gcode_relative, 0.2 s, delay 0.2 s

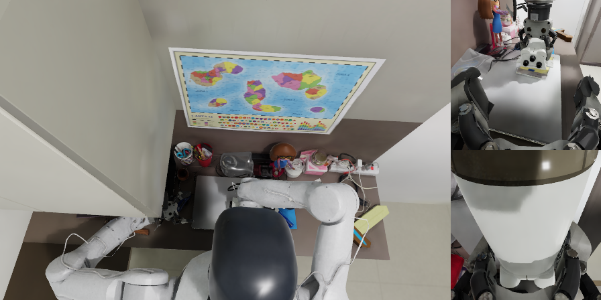R 328 -40 77, 0 1 -100, -100 2 0, 76. L 304 178 162, 22 -97 8, -98 -22 3, 104. Camera 68 41 1277, 41 1 -91, 6 -100 1

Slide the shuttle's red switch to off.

T1 G91 G1 X-0.1 Y-0.8 Z-2.3 A-0.3 B-0.1 C0.5 S35.9
T2 G91 G1 X0.0 Y0.0 Z0.0 A0.0 B0.0 C0.0 S105.0
